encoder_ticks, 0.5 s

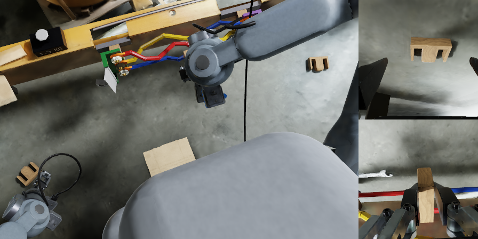R joints 37 51 -93 126 -24 -8 -66, 358 -117 330, 26 -3 -96, 8 100 -1, 20. L joints 66 -13 34 -98 72 16 31, 256 495 80, 41 24 -88, -52 85 -1, 93. Camera 101 23 1206, 16 -6 -98, -35 -94 0
2472,2634,989,3478,1773,1960,1296,20,2796,1897,2434,938,2862,2234,2396,93

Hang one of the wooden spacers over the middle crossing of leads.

2472,2634,989,3478,1773,1960,1296,0,2800,1888,2443,964,2896,2244,2371,94
